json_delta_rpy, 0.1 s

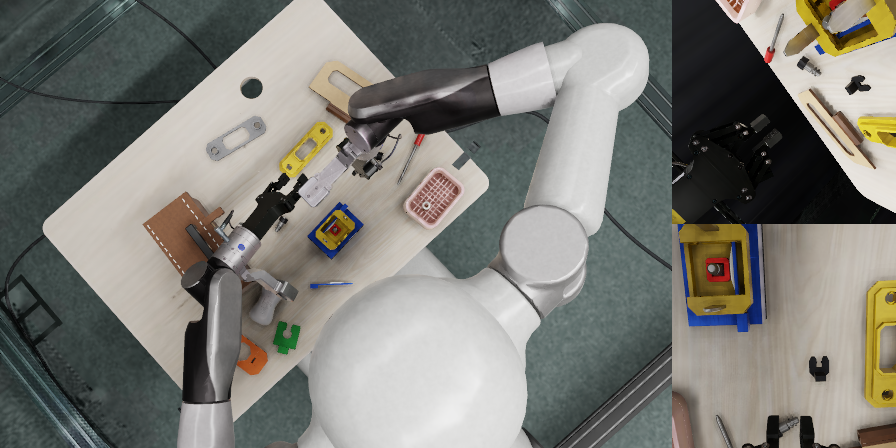R 303 -177 134, -2 17 -98, 100 3 -1, 14. L 352 -64 199, 20 -91 -36, 55 41 -73, 50. Camera 182 -22 1421, 5 -4 -100, -67 -74 0

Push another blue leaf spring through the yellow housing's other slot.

{"right": {"position": {"x": 7.6, "y": -8.8, "z": 0.5}, "rotation": {"roll": 0.9, "pitch": 0.2, "yaw": -0.5}, "grip": 0.19}, "left": {"position": {"x": -5.4, "y": 3.6, "z": -2.7}, "rotation": {"roll": 0.6, "pitch": 1.7, "yaw": 1.7}, "grip": 0.31}}
